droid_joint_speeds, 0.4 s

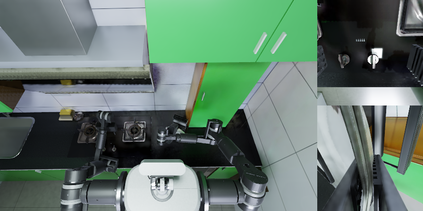R joints -33 98 6 -85 7 120 11, 490 -125 208, 64 -45 -63, 57 -27 78, 9. L joints -110 -92 103 -109 -4 130 -16, 478 420 173, -3 1 -100, 0 -100 -1, 80. Camera -94 2 1419, 56 1 -83, 0 -100 -2

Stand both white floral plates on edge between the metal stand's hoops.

[-0.02, -0.03, 0.03, 0.02, 0.02, -0.07, -0.01, 1.00, 0.00, 0.00, 0.00, 0.00, 0.00, 0.00, 0.00, 0.00]
